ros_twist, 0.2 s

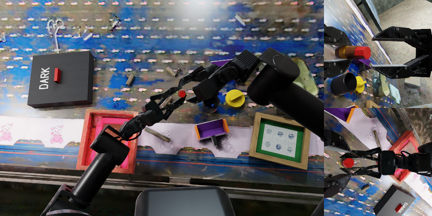R 450 -12 221, -1 59 -81, 75 54 38, 51. L 472 6 153, 63 -75 -18, -75 -54 -39, 28. Camera 153 -3 1015, 28 9 -95, 4 -100 -8

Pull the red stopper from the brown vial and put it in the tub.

right_twist: {linear: {x: -0.003, y: 0.039, z: -0.049}, angular: {x: 0.00, y: 0.00, z: 0.00}}
right_gripper: {position: 0.052}
left_twist: {linear: {x: 0.000, y: 0.000, z: 0.000}, angular: {x: 0.00, y: 0.00, z: 0.00}}
left_gripper: {position: 0.000}
